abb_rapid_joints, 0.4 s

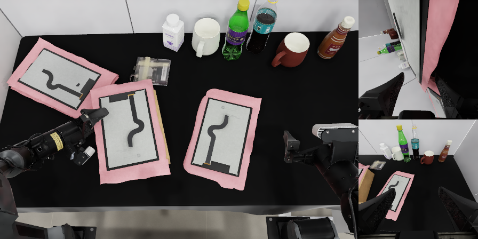R joints 1 31 -36 -1 46 2, 203 -301 227, 80 2 -60, 2 -100 -1, 100. L joints 17 93 -28 82 -55 74, 324 222 80, 60 -65 -46, -10 51 -85, 73. Camera -11 -3 857, 39 0 -92, -4 -100 -1
T_ROB_R: MoveAbsJ [1.1,31.4,-35.7,-1.5,45.7,1.9], vmax, fine, tool0;
T_ROB_R: g_MoveTo 99.6;
T_ROB_L: MoveAbsJ [16.9,92.8,-28.5,81.6,-55.2,74.3], vmax, fine, tool0;
T_ROB_L: g_MoveTo 73.1;

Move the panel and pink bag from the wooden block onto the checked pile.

T_ROB_R: g_MoveTo 99.7;
T_ROB_L: MoveAbsJ [12.3,91.3,-28.7,77.4,-53.3,73.0], vmax, fine, tool0;
T_ROB_L: g_MoveTo 29.6;
